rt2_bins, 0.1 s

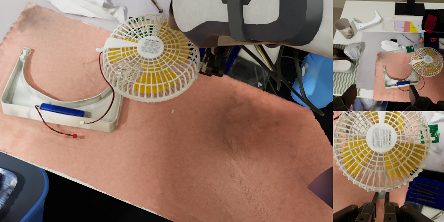R 503 63 101, -2 15 -99, 99 11 -1, 13. L 348 363 398, 50 0 -87, 1 -100 0, 88. Camera -3 2 860, 47 11 -88, 31 -95 4

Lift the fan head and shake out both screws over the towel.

0 127 139 127 132 129 128 254 128 128 128 128 128 128 0
